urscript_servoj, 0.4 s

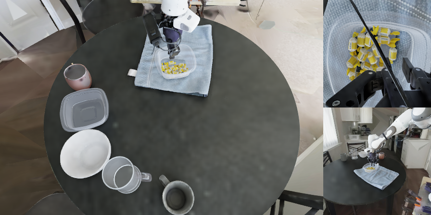R joints 144 -42 -147 -100 -28 132 -96, 657 -84 79, 1 0 -100, -96 -29 -1, 24. Camera 1220 -106 676, -45 -1 -89, -4 100 0
servoj([2.5119, -0.7279, -2.5710, -1.7413, -0.4926, 2.3029, -1.6783])
rq_move(185)

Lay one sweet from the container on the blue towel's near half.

servoj([2.4761, -0.8121, -2.5577, -1.7689, -0.6057, 2.3986, -1.6065])
